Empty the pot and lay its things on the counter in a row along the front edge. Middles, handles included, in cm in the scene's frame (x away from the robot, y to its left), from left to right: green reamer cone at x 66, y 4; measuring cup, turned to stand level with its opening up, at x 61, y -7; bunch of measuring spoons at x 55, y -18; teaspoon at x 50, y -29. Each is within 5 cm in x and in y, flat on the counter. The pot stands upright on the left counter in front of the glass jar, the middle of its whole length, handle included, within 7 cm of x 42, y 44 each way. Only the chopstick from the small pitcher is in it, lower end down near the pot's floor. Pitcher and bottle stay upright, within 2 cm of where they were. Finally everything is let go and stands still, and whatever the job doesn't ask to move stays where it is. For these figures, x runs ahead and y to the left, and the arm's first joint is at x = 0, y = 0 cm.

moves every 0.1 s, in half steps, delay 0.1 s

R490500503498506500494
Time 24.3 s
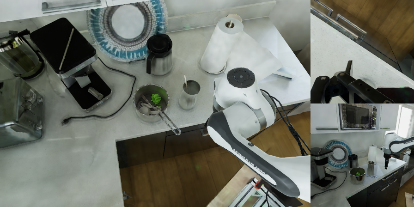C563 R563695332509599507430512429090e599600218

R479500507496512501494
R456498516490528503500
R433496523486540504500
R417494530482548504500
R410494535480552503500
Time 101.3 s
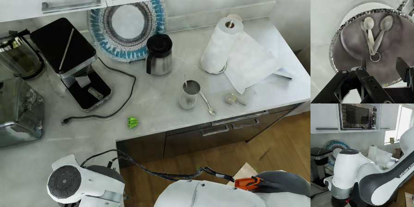C563 R429702264476597500476494403052e557606239

R490498501500492500500
R492498501500492500500
R492498501500494500500
R494500503
hold
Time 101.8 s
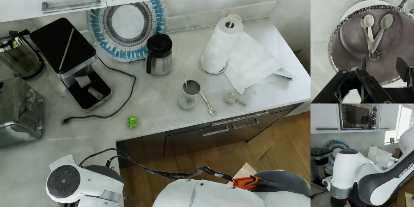C563 R427701264475597500479495402052e557607240

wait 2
R504500497
R504498497
R504500499
R504500499
R504498499
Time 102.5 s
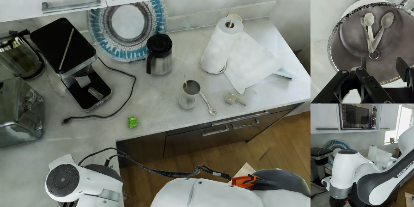C563 R427702264475597499480494402052e556607240

R504498499
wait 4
R500504500
R498508500
R492526501
R486544502498502500500
R478568501
R470586502498504500500
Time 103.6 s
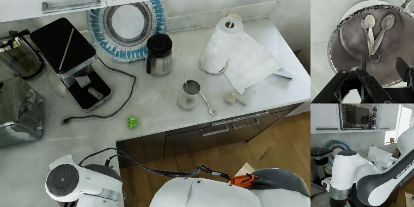C563 R427704264476597499480494402052e555608241

R464596503
R460598501498506502500
R460588500499506504500
R462578499501506504500
R466562501501506504500
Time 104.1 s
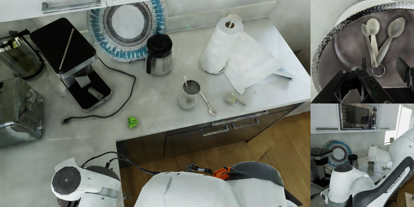C563 R424720264478597498480493402052e548613245

R470550500501504504500
R472540502501504504500
R476532501501504504500
R478528503503504504500
R480524501503504504500
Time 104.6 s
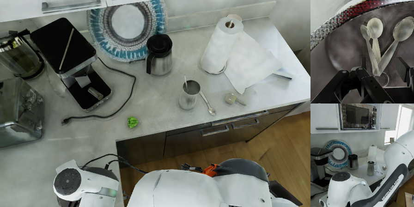C563 R422728264478598497480493402052e543616247

R480520501503504504500
R482518500501506504500
R482514502501506506460
R484512502501504506460
R492512501501504504460
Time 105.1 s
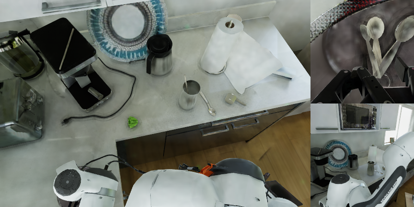C563 R421730264478597498480493402043e542617248

R500510498503504504461
R500510498503504504470
R502510498503504504480
R502512498501504504484
R502512498501504504484
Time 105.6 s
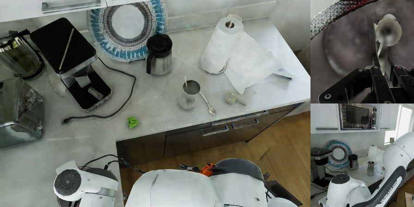C563 R420729264477597498480493402016e542618248

R502512498501504504484
R502512498
R506502499
R510492499
R514466498
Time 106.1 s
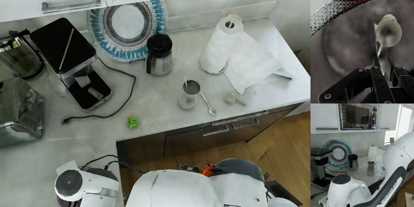C563 R420729264476597498479493402015e542617247

R516442498
R518410500
R522388497
R522366495
R518354496
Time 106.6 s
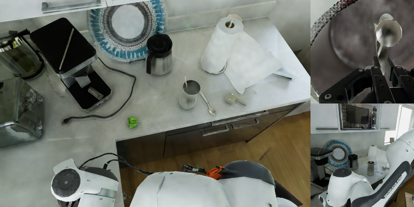C563 R421719265475597500478494403015e546614245

R513348494
R509348493
R507360491495496497490
R505374489495496497490
R503404490494494499490
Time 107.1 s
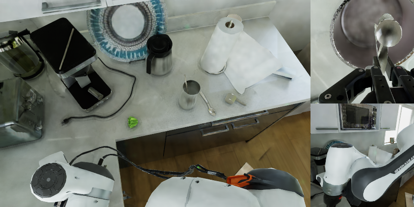C563 R422693265475597502476496403015e554608240

R501430490494494499490
R501460490494494499490
R501478490494494499490
R501488490494494499490
R501490490494494499490
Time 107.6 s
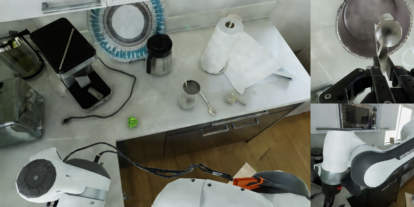C563 R423684265475597502475496403015e556607239

R501490490494494499490
R501490490494494499490
R499490492494494499490
R497492496
R498494498
hold
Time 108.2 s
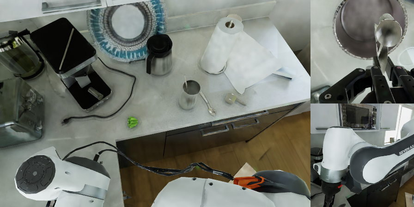C563 R423682264476597499478494403015e556607240

R496502499
R496504499
R496504501
R498504500
hold
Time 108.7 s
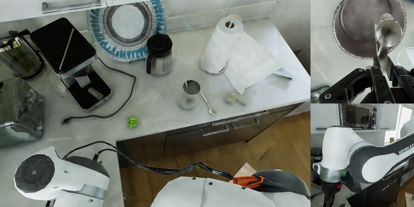C563 R423682264476597498478493403015e556607240

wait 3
R504500516
R508502529502502500490
R518506554504502499490
R524508573506502497490
R530512589508502497490
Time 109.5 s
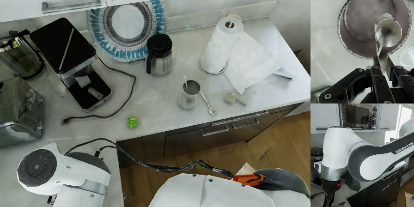C563 R424683268476597499477493403015e556607241

R533514592510502497490
R535514592510500497490
R537514592512500496490
R537514592512500496490
R537514594511500494490
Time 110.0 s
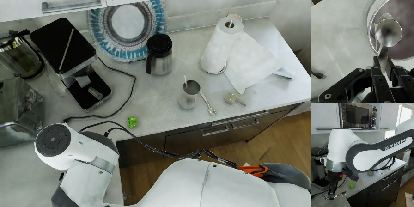C563 R429684284478597502476496403015e557608244

R539516594513502494490
R541516593513502494490
R545516591514502496490
R547516588514500496490
R552518586514500496490
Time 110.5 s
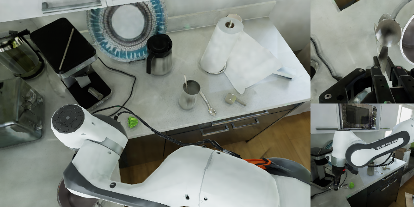C563 R436686300481598506474501403015e558608246

R556520583516500496490
R561522578516502496490
R567522576516502496490
R574522569518502496490
R580520566518500496490
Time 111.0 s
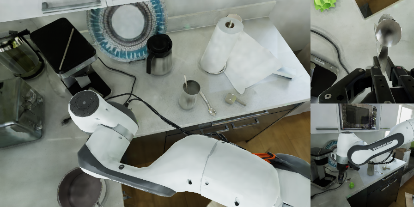C563 R444690315483598511473506404015e559608249

R587518557518500496490
R592516552518500496490
R597516547518502496490
R601516543518502496490
R604518536518500496490
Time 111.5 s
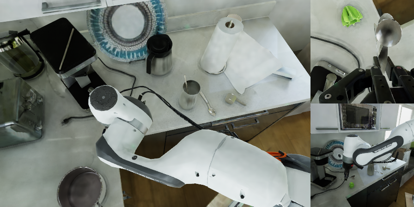C563 R457694327487598518471513405015e563606248

R605518532518500496490
R607518528518500496490
R606518524518500496490
R608518521518500496490
R608518521518500496490
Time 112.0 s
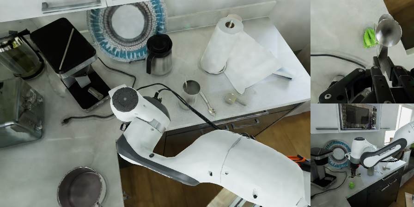C563 R473699335490596525470521407015e569604246

R606518522518500496490
R606518520518500496490
R604518520516500496490
R603518518516502496490
R601518518516502498490
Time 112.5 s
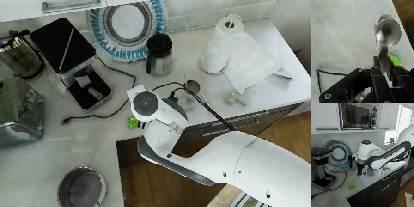C563 R489704341495595532469529409015e574602243

R601516518516502498490
R599518517516502498490
R597520515516504498490
R591526516514504500490
R587532516514504500490
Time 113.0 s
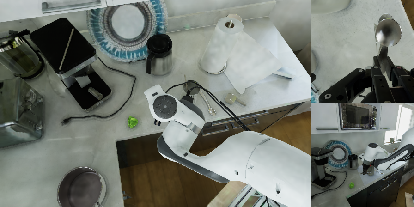C563 R506708348499592538470536412015e578601241

R579542517512504500490
R573548518512502500490
R561556518508502503490
R549560517506502503490
R534552511505502503490
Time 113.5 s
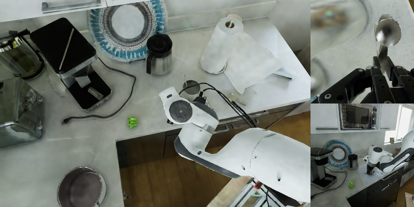C563 R521716353502590543470542414015e580601243

R521546509505500503490
R513540506505500505490
R511534505505500505490
R508524501503500506490
R506520499
